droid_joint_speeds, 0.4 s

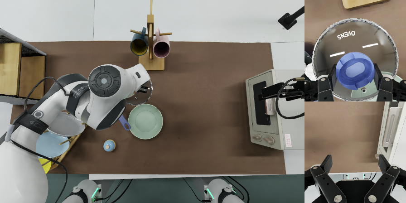R joints 1 -1 -3 -94 -1 86 2, 519 -413 322, -13 -2 -99, -2 -100 2, 88. L joints -22 16 -14 -100 9 128 -22, 600 81 152, 18 -5 -98, -24 -97 0, 60. Camera 458 -4 749, 12 0 -99, -1 -100 0

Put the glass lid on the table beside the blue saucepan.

[0.00, 0.00, 0.00, 0.00, 0.00, 0.00, 0.00, 0.00, -0.16, 0.22, -0.02, 0.26, 0.11, -0.05, -0.18, 0.78]
